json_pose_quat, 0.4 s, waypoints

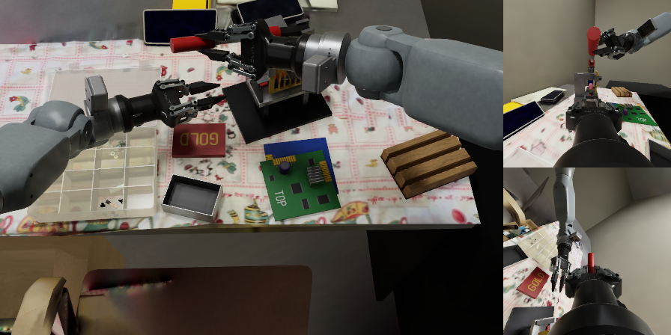R 678 57 259, 42 88 -23, 54 -4 84, 22. L 687 37 112, 32 -93 -17, -94 -33 0, 30. Camera 111 13 876, 47 -3 -88, -7 -100 0
{"right": {"position": [0.678, 0.057, 0.259], "rotation": [0.026, -0.366, -0.693, -0.620], "gripper": 0.022}, "left": {"position": [0.687, 0.037, 0.112], "rotation": [0.375, 0.623, -0.441, 0.526], "gripper": 0.030}}

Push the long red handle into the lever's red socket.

{"right": {"position": [0.683, 0.046, 0.256], "rotation": [0.025, -0.369, -0.692, -0.620], "gripper": 0.000}, "left": {"position": [0.687, 0.037, 0.113], "rotation": [0.375, 0.623, -0.442, 0.525]}}
